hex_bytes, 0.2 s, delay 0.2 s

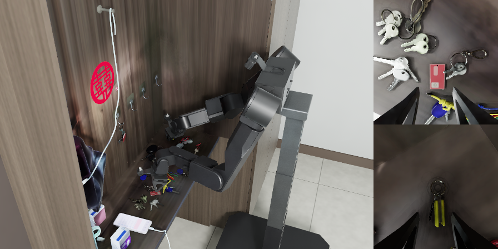R -87 1337 1822, -28 88 39, 80 -1 60, 44. L -144 1308 1392, -20 98 -4, -20 0 98, 47. Camera 1355, 0 56 83, 100 0 0

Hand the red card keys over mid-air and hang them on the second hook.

8387CF79F8047FD80689A7FE7FF82B7FF802800812
